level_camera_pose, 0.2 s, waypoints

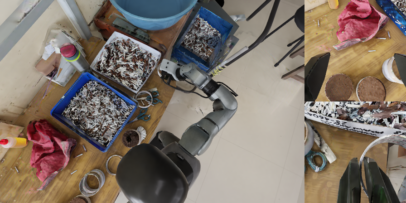R 57 727 321, -63 75 21, 32 1 95, 6. L -356 589 -221, -32 62 72, 90 -5 43, 82. Camera 794, 1 97 26, 100 -1 0
R514682330437575521532501595006 L411647195468562572590495543082

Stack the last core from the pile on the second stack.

R511676326437575520531501595000 L411647195469562572590496543082
